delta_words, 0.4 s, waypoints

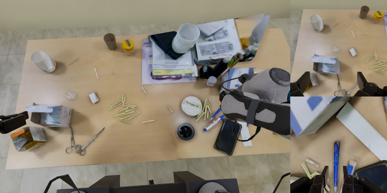R 399 779 199, 1 100 -1, 72 -1 -70, 32. L -380 452 90, -2 87 49, 100 -1 6, 88. Camera 839, 0 95 31, 100 0 0

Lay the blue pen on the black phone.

R right 5 down 51 away 7 cw 2 tipleft 1 close 1
